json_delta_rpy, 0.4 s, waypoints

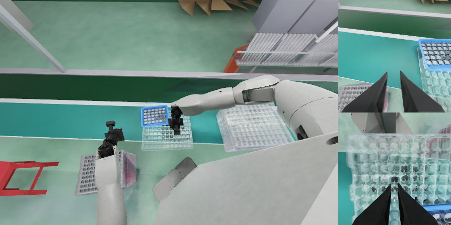R 378 -195 55, -28 20 -94, 58 81 0, 14. L 592 118 143, 65 -39 -65, -52 -86 0, 29. Base. Head -38 63. Camera 185 10 900, 35 -27 -90, -62 -78 -1

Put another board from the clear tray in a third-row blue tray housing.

{"right": {"position": {"x": -6.8, "y": 3.9, "z": -17.6}, "rotation": {"roll": 0.0, "pitch": -0.1, "yaw": 0.0}}, "left": {"position": {"x": 0.7, "y": 1.0, "z": -0.2}, "rotation": {"roll": -0.4, "pitch": 0.1, "yaw": 0.5}, "grip": 0.33}, "base": {"forward": -0.3, "left": 0.2, "turn_left": -0.1}, "head": {"pan": 0.0, "tilt": 0.1}}
